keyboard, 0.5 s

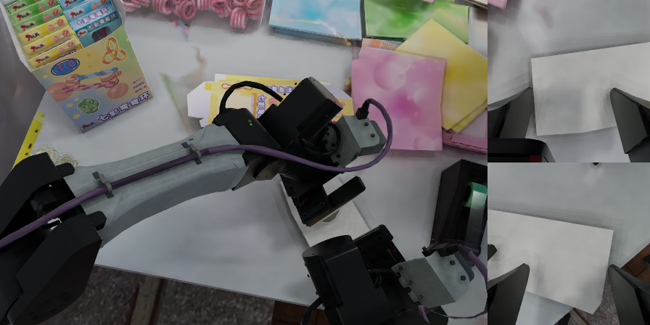R 180 650 87, 46 74 49, 55 20 -81, 87. L 124 669 231, 65 76 2, 27 -20 -94, 87. Camera 697, 0 92 39, 100 0 0

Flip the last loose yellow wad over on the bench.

R> a1 f1 L> a1 f1 w1
